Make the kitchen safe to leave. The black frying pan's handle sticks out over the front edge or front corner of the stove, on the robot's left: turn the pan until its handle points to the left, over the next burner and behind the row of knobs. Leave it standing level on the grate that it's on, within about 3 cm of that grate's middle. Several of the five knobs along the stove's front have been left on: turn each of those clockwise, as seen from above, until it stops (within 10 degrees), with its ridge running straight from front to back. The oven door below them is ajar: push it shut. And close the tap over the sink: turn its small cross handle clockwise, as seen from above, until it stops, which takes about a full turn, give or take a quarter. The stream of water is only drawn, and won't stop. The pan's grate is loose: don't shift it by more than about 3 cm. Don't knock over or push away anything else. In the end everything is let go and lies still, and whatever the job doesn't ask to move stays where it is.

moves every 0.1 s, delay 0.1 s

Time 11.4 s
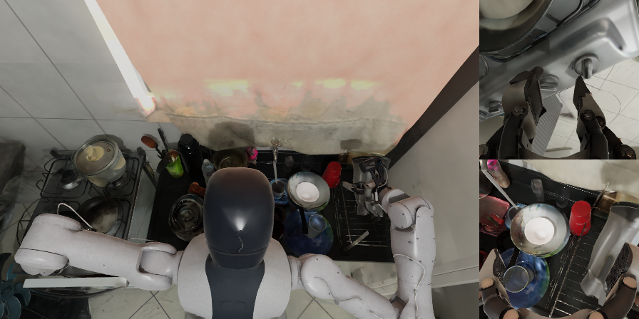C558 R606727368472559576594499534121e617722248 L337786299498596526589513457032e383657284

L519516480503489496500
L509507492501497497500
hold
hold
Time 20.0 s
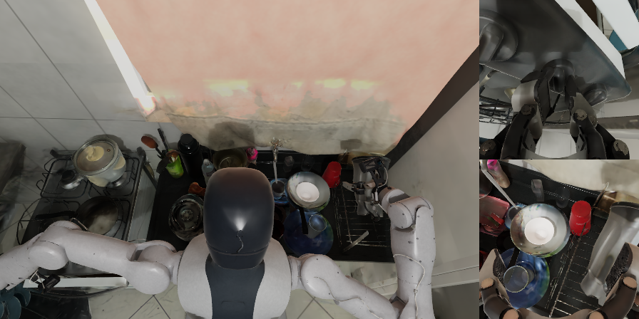C558 R606727368472559576594499534121e617722248 L284796294482594528421503439012e362695292

L500500498493532510506
L500500498493533510500e500497496
L500500498493534510500e500497495
L500500499495528508500
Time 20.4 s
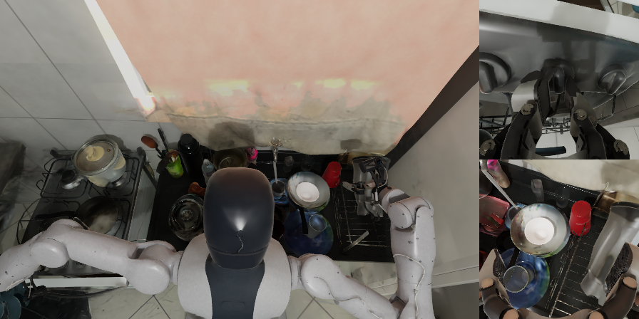C558 R606727368472559576594499534121e617722248 L284796294482595527402486484012e362695293

L500500498495521507500
L501501498497511503500
L501501499499503501500
L500500499500500500490
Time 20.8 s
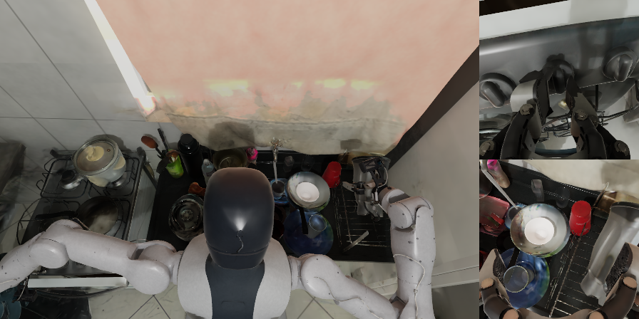C558 R606727368472559576594499534121e617722248 L284796294481594527402480503014e362695293

L500500499500500500495
L500491496500500500519
L501480493499500500518
L516481495500489494514
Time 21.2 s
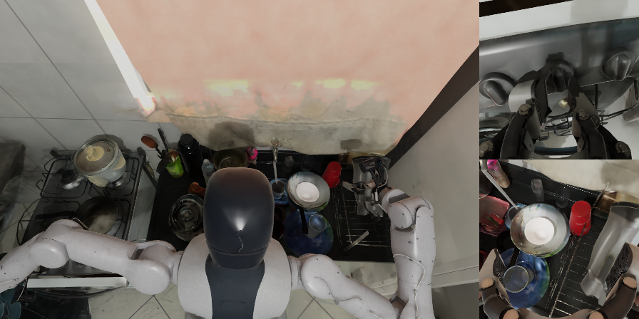C558 R606727368472559576594499534121e617722248 L284794292481595527402480503024e362694294

L532488498502477489500
L548494500504468485500e517476527
L556495502504463483500e519476528
L559500502503462481500
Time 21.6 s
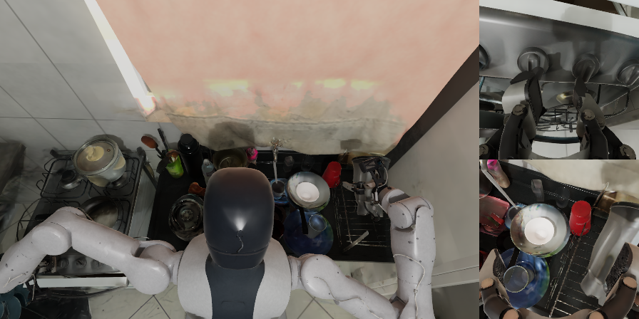C558 R606727368472559576594499534121e617722248 L301790291489596524408500460031e368685302

L559503505504462481500
L548505505504470485500
L539505507504477488500e507481492
L520509507502488494500e500487485
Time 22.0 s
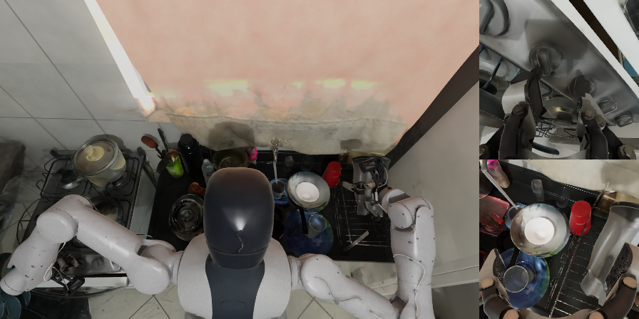C558 R606727368472559576594499534121e617722248 L321792292499597526437519424031e372679306

L507513511503496498500
L501512509
L501509507
L499504505e498495486
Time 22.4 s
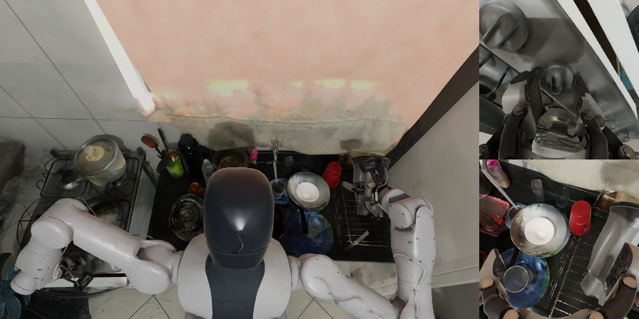C558 R606727368472559576594499534121e617722248 L323796294500596527441522423031e371677302

L500501503e498494487
L500499505
L500499503
L500499502
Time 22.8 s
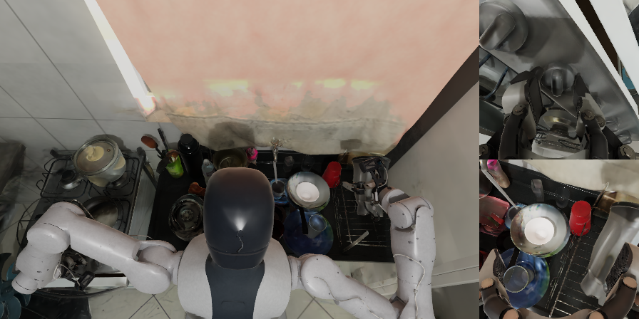C558 R606727368472559576594499534121e617722248 L323797295500596528441522423031e371676299

L500499502
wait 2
L499499501500500500477
L499500501500500500477
L499500501500500501485
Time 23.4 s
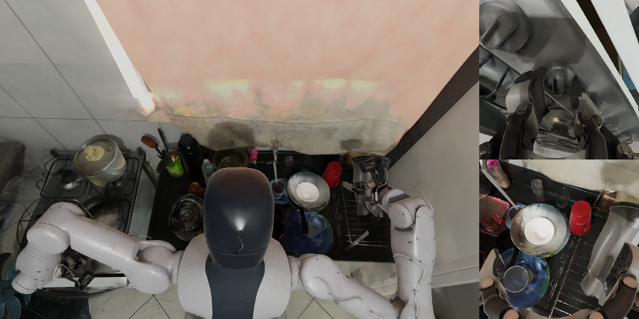C558 R606727368472559576594499534121e617722248 L323797295500596528440523423011e371676299

hold
hold
hold
L499500499500509503500
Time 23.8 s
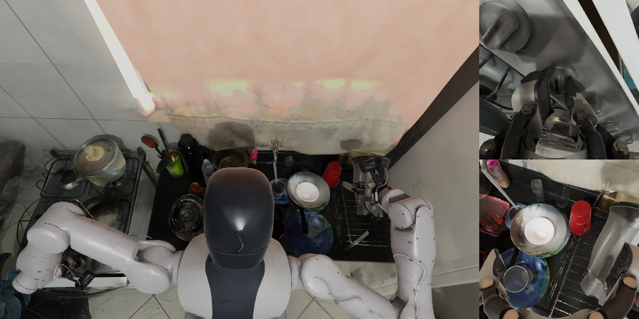C558 R606727368472559576594499534121e617722248 L323797295500596528440522423011e371676299

L499500499500517505500
L499500500499524507500
L499500500499529509500e499494485
L499500500500532510500e498492480
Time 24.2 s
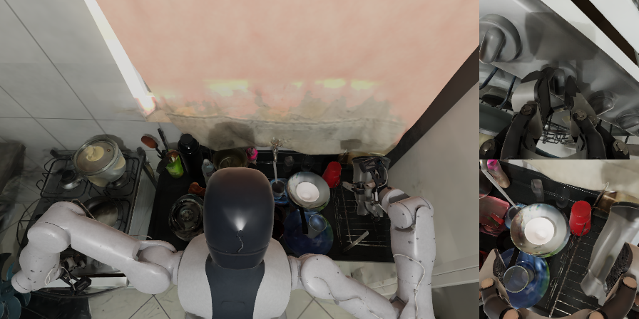C558 R606727368472559576594499534121e617722248 L323797295500596527416514447011e371676298

L499500501501534510500
L499500500501535510500
L500500500501535510500
L500500500501522507500
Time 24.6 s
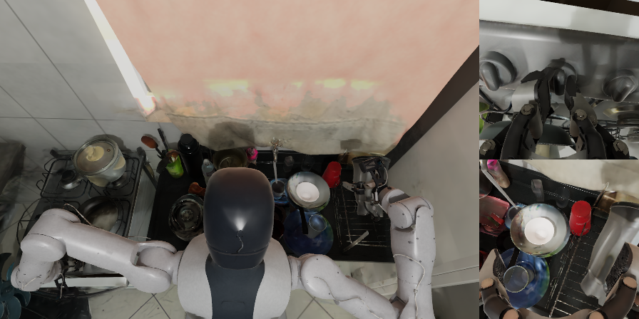C558 R606727368472559576594499534121e617722248 L323797295499596529400501493011e371676297

L500500499499513504500e506525547
L500500499498506502505
hold
hold
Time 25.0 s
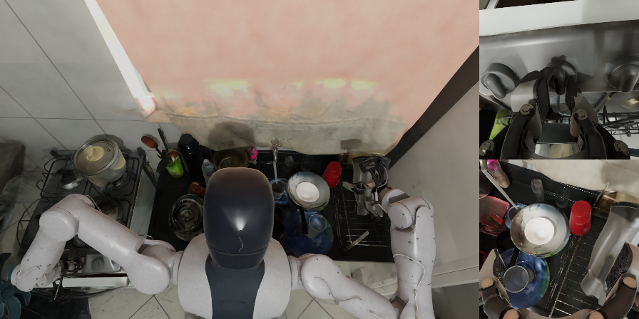C558 R606727368472559576594499534121e617722248 L323797295499596528400497504013e372681309

hold
hold
L500492493500500500519
L500484487500500500519
